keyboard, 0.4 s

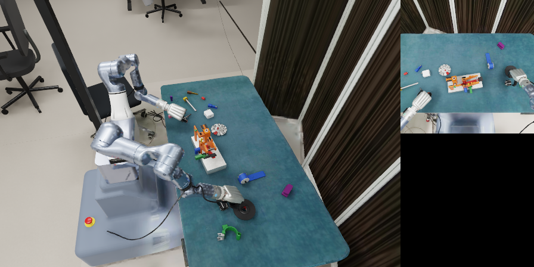R 111 1073 517, -32 92 24, 91 22 35, 56, tips -25 89 117, -39 135 135, -34 78 77, -48 82 64, -65 80 58. L -123 1117 1124, 29 90 33, 79 -3 -62, 44, tips -4 94 122, 12 127 148, 13 82 71, 32 78 72, 49 80 66. Camera 1142, -1 75 67, 100 1 0

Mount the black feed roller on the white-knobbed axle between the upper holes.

R> z6 L> d1 f10 w2 z5
